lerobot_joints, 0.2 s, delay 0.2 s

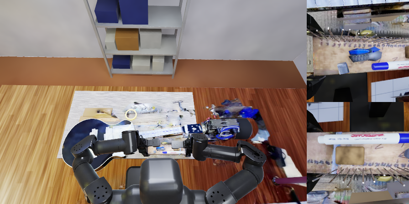R joints -74 -63 101 -140 -26 74 40, 299 -225 77, 0 2 -100, 100 0 0, 72. L joints -56 42 -77 -132 46 80 -21, 301 50 82, -2 -32 -95, -100 -2 2, 74. Camera 59 35 1257, 47 -2 -88, 0 -100 2
{"right_j1.pos": -73.6, "right_j2.pos": -62.5, "right_j3.pos": 100.8, "right_j4.pos": -140.4, "right_j5.pos": -25.9, "right_j6.pos": 74.1, "right_j7.pos": 39.7, "right_grip.pos": 67, "left_j1.pos": -55.8, "left_j2.pos": 42.2, "left_j3.pos": -76.6, "left_j4.pos": -131.7, "left_j5.pos": 46.1, "left_j6.pos": 79.8, "left_j7.pos": -21.1, "left_grip.pos": 69}

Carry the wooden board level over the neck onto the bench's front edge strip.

{"right_j1.pos": -68.8, "right_j2.pos": -60.3, "right_j3.pos": 102.3, "right_j4.pos": -135.6, "right_j5.pos": -24.1, "right_j6.pos": 70.6, "right_j7.pos": 35.5, "right_grip.pos": 29, "left_j1.pos": -54.3, "left_j2.pos": 42.3, "left_j3.pos": -82.3, "left_j4.pos": -127.5, "left_j5.pos": 41.4, "left_j6.pos": 73.5, "left_j7.pos": -20.7, "left_grip.pos": 31}
